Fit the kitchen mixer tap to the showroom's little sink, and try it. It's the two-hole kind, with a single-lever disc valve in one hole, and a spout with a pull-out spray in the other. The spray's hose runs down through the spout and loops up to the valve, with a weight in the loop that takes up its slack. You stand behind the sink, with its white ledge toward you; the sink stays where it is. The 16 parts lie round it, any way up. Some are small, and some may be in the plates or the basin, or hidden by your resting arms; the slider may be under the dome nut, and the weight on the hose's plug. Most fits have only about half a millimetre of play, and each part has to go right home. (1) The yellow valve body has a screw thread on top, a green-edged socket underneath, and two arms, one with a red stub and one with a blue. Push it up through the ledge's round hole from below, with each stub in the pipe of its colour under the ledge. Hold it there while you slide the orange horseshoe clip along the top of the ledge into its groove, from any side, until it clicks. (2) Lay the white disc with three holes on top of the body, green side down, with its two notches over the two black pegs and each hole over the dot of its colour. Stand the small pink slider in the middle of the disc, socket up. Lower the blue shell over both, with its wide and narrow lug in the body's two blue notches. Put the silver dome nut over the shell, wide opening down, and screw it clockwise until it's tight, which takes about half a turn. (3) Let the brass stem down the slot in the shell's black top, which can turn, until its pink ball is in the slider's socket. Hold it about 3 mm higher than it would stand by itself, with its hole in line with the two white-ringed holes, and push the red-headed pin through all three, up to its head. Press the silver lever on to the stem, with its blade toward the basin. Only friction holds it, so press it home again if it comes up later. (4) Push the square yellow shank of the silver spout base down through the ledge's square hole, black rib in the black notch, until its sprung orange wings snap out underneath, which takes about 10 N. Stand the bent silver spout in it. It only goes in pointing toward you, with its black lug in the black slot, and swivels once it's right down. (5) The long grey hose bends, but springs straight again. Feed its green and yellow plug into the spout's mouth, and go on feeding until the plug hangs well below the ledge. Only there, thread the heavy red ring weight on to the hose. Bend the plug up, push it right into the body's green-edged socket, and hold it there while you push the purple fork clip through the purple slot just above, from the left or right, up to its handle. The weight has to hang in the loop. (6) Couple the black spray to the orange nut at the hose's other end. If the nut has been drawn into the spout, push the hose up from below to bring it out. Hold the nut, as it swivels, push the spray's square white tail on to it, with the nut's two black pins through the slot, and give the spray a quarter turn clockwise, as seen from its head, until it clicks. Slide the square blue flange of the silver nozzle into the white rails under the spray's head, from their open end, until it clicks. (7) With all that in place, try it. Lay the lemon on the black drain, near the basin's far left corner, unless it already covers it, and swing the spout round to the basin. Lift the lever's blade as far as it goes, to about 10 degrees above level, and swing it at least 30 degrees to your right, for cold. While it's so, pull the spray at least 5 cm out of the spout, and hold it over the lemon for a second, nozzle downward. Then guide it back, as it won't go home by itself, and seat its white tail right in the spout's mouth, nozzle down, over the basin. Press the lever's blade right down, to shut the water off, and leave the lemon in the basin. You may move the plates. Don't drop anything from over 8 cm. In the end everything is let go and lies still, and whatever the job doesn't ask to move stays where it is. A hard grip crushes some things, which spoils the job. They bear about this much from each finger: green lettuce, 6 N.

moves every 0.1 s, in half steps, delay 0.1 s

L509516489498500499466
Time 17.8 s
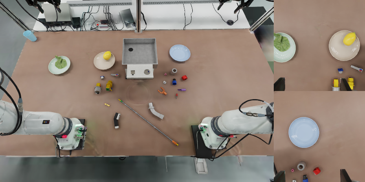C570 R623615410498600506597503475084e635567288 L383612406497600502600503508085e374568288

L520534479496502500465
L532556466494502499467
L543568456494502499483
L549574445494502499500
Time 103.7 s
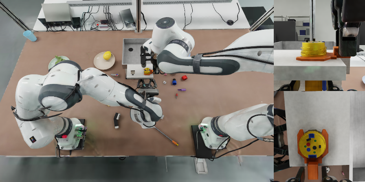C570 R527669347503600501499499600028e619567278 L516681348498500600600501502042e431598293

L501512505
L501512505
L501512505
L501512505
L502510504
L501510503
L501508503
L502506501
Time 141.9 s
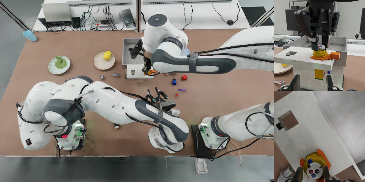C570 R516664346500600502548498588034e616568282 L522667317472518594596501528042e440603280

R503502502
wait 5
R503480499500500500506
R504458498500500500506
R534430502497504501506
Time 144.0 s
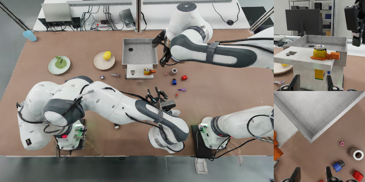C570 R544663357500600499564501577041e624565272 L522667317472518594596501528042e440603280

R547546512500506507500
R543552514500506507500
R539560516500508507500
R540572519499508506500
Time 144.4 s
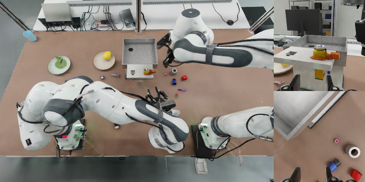C570 R552671361500600499568501573041e625565273 L522667317472518594596501528042e440603280

R533562515499506506500
R526568518497506505500
R524574522498508503500
R526584527501510503500
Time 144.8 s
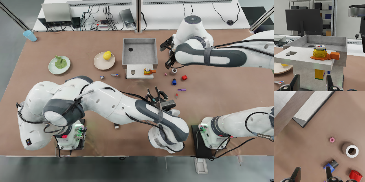C570 R557679363499600499571501570041e625565275 L522667317472518594596501528042e440603280

R523572523501508503500
R522576525502508501500
R523580528501510498500
R524588531504510498500
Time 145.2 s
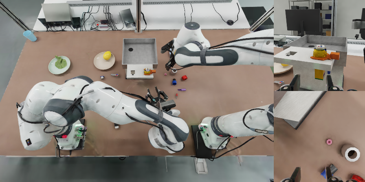C570 R560691366497600498575503566041e624567283 L522667317472518594596501528042e440603280

R521574524502508497500
R516580524502508497500
R515580525504508498500
R512568523504508498500
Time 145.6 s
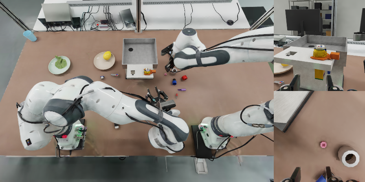C570 R563703370499600498578502563041e622570291 L522667317472518594596501528042e440603280

R508568521503506499500
R504562521503506499500
R500546519
R497540517
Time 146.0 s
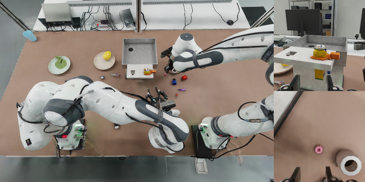C570 R564712372499600499580502560041e621573298 L522667317472518594596501528042e440603280

R494536517502502497500
R494528517
R492528516
R492526516504502498500
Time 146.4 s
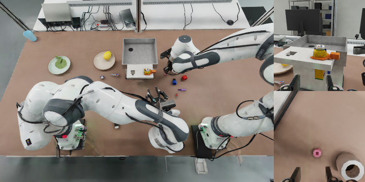C570 R564716373499600498581501559041e620575302 L522667317472518594596501528042e440603280

R493522515
R495522513
R496522511
R497520512
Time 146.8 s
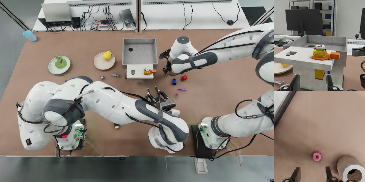C570 R563719374500600499581501558041e619576304 L522667317472518594596501528042e440603280

R497518512
R497516512
R497514512
R497512510
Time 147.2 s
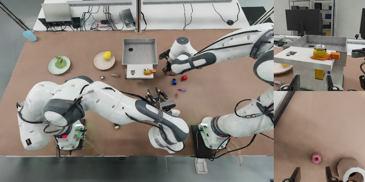C570 R563721374500600499581501558041e619577305 L522667317472518594596501528042e440603280

R498510508
R498508508
R499508509
R499508509
R499508509
R499508509
R499508509
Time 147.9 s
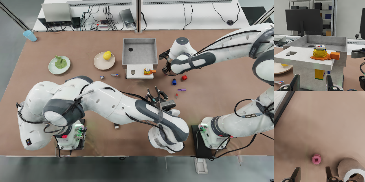C570 R563721375500600499581501558041e619578306 L522667317472518594596501528042e440603280

R499506506
R498504503
hold
hold
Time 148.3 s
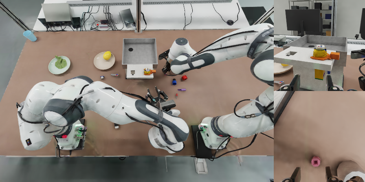C570 R563722375500600500581500558041e618578306 L522667317472518594596501528042e440603280

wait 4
R501512498
R501524498
R502538497
R503544495
R503536495
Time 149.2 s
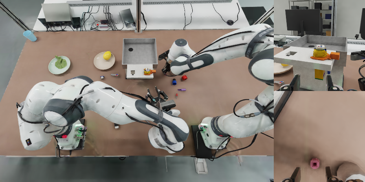C570 R563725376501600501581499558041e617579308 L522667317472518594596501528042e440603280

R502530497
R501522498
R500516500
R500514500
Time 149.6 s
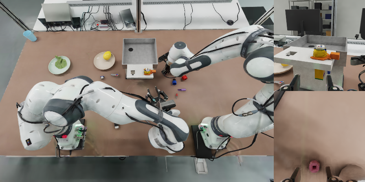C570 R563730375501600500581499558041e616582310 L522667317472518594596501528042e440603280

R500514500
R500514500
R500514500
R500512500
